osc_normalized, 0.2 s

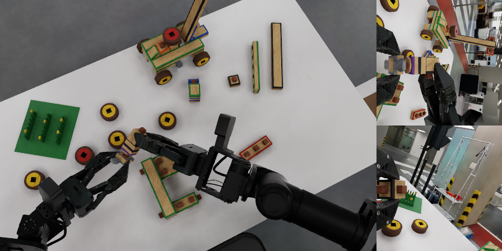R 497 -10 154, 78 59 -21, 11 -47 -88, 31. L 472 53 119, 35 -89 -30, -92 -39 9, 31. Camera 221 -8 1004, 28 -13 -95, -43 -90 0

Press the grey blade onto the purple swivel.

[0.002, -0.004, -0.001, 0.000, 0.000, 0.000, 1.00, 0.007, -0.013, 0.007, -0.003, -0.004, -0.001, 1.00]
